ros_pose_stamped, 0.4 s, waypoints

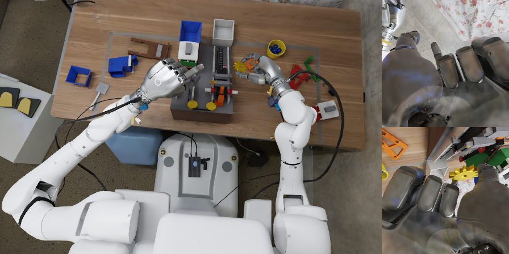R 509 -114 223, 15 66 -73, -91 38 16, 45, tips -65 -134 237, -63 -192 239, -29 -143 139, -8 -144 134, 11 -149 126. L 406 44 389, 65 -62 -45, 41 -21 89, 26, tips -63 149 220, -62 183 221, -33 153 124, -12 156 120, 8 161 112. Camera 107 43 1037, 20 2 -98, 8 -100 0
right_pose: {position: {x: 0.5093, y: -0.1139, z: 0.2234}, orientation: {x: -0.491, y: 0.791, z: 0.260, w: 0.256}}
right_gripper: {position: 0.0445}
right_thumb: {thumb_x: -0.0651, thumb_y: -0.1342, thumb_z: 0.2374}
right_index: {index_x: -0.0630, index_y: -0.1921, index_z: 0.2385}
right_middle: {middle_x: -0.0291, middle_y: -0.1429, middle_z: 0.1391}
right_ring: {ring_x: -0.0083, ring_y: -0.1435, ring_z: 0.1342}
right_little: {little_x: 0.0113, little_y: -0.1489, little_z: 0.1260}
left_pose: {position: {x: 0.4062, y: 0.0436, z: 0.3890}, orientation: {x: 0.757, y: 0.387, z: 0.173, w: 0.497}}
left_gripper: {position: 0.0255}
left_thumb: {thumb_x: -0.0635, thumb_y: 0.1491, thumb_z: 0.2198}
left_index: {index_x: -0.0623, index_y: 0.1834, index_z: 0.2210}
left_middle: {middle_x: -0.0329, middle_y: 0.1534, middle_z: 0.1236}
left_ring: {ring_x: -0.0117, ring_y: 0.1559, ring_z: 0.1199}
left_little: {little_x: 0.0082, little_y: 0.1613, little_z: 0.1123}

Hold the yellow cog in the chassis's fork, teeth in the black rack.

right_pose: {position: {x: 0.4703, y: -0.0563, z: 0.3397}, orientation: {x: -0.621, y: 0.641, z: 0.383, w: 0.237}}
right_gripper: {position: 0.0000}
right_thumb: {thumb_x: -0.0654, thumb_y: -0.1337, thumb_z: 0.2374}
left_pose: {position: {x: 0.4072, y: 0.0445, z: 0.3900}, orientation: {x: 0.756, y: 0.388, z: 0.174, w: 0.497}}
left_gripper: {position: 0.0281}
left_index: {index_x: -0.0622, index_y: 0.1832, index_z: 0.2210}
left_ring: {ring_x: -0.0117, ring_y: 0.1560, ring_z: 0.1198}
